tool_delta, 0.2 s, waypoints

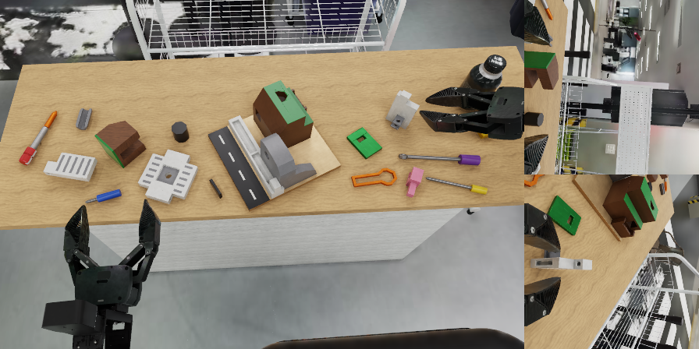R 333 646 477, -74 50 45, 52 0 85, 34. L -238 593 254, -9 -5 99, 99 -7 9, 95. Camera 827, 0 89 45, 100 0 0

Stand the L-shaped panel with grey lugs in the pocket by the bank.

R499501510498500501501
